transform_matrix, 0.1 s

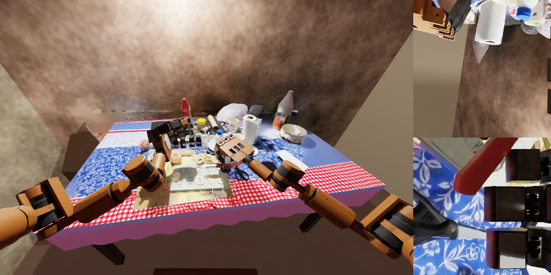R 634 -93 64, -1 0 -100, -97 25 1, 12, tips -134 -59 125, -130 -90 120, -88 -100 113, -65 -123 100. L 660 94 302, 4 -94 33, 67 -22 -71, 91, tips -132 48 138, -181 150 125, -158 180 123, -131 205 111. Base. Camera 82 -1 637, 82 0 -57, 0 -100 1
right matrix: -0.255 -0.967 -0.007 0.634 -0.967 0.255 0.002 -0.093 0.000 0.007 -1.000 0.064; gripper: 0.012; thumb: -0.134 -0.059 0.125; index: -0.130 -0.090 0.120; middle: -0.088 -0.100 0.113; ring: -0.065 -0.123 0.100
left matrix: -0.744 0.667 0.045 0.660 -0.255 -0.221 -0.941 0.094 -0.618 -0.712 0.334 0.302; gripper: 0.091; thumb: -0.132 0.048 0.138; index: -0.181 0.150 0.125; middle: -0.158 0.180 0.123; ring: -0.131 0.205 0.111
base: 0.000 0.000 0.000

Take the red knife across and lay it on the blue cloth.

right matrix: -0.299 -0.954 -0.030 0.638 -0.952 0.296 0.080 -0.073 -0.068 0.053 -0.996 0.089; gripper: 0.011; index: -0.130 -0.090 0.121; middle: -0.089 -0.100 0.112; ring: -0.066 -0.124 0.100
left matrix: -0.743 0.667 0.045 0.660 -0.255 -0.221 -0.941 0.094 -0.618 -0.711 0.334 0.302; gripper: 0.090; thumb: -0.133 0.048 0.138; index: -0.181 0.149 0.125; middle: -0.159 0.181 0.123; ring: -0.130 0.204 0.112
